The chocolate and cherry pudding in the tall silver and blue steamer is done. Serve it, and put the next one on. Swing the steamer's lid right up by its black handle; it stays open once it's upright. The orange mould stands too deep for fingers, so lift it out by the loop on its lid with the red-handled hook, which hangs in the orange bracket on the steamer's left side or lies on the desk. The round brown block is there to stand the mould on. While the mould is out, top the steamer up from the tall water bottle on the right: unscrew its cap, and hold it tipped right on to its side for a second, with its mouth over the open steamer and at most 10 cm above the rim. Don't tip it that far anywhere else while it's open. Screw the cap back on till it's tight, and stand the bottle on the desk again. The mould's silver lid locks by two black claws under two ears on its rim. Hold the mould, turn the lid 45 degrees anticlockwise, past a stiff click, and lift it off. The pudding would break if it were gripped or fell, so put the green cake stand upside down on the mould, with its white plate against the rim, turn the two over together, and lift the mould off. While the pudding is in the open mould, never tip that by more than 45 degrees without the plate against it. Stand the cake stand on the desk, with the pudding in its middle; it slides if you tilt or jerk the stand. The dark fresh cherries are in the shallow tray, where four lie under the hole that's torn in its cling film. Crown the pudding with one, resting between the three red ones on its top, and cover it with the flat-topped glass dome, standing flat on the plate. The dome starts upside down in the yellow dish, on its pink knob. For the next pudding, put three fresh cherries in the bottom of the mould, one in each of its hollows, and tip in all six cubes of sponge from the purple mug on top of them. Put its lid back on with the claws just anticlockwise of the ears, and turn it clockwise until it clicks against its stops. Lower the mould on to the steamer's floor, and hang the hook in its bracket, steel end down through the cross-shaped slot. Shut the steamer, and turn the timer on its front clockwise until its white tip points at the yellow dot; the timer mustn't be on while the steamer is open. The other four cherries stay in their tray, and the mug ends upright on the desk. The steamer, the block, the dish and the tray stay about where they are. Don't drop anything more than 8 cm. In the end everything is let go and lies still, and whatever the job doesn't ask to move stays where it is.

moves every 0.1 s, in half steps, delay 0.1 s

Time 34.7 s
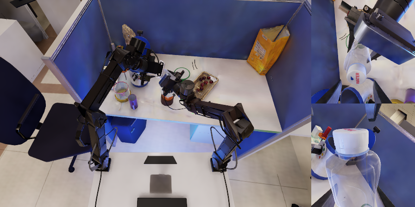C558 R509670403446504584560432543055 L499655394556574538476558422048

L517514511
L509504505501500498470
L506500502501500498470
L504500500500500500483
